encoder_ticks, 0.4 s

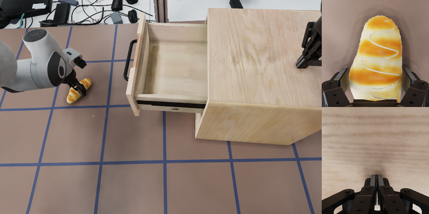R joints -1 -11 -2 -133 -1 122 44, 478 -397 351, 1 0 -100, -100 3 -1, 1. L joints -14 48 11 -104 -14 150 -2, 629 347 14, -1 2 -100, -60 -80 -1, 64. Camera 165 -47 791, 42 3 -91, -3 -100 -5
2039,1920,2025,535,2039,3436,2550,1,1890,2595,2171,867,1894,3755,2021,64

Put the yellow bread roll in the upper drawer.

2038,1925,2022,524,2044,3452,2544,0,1903,2578,2159,863,1888,3748,2031,10
